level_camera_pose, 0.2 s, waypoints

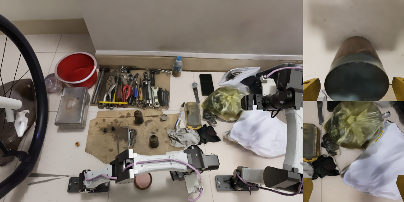R 441 690 390, -3 89 45, 100 2 4, 94. L 140 900 150, -2 100 2, -96 -1 -29, 83. Camera 994, -1 86 51, 100 1 0
R610673348497589545600502504094 L535725288498600502404499471083

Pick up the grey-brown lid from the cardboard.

R610672347 L535725286499600501403500474084
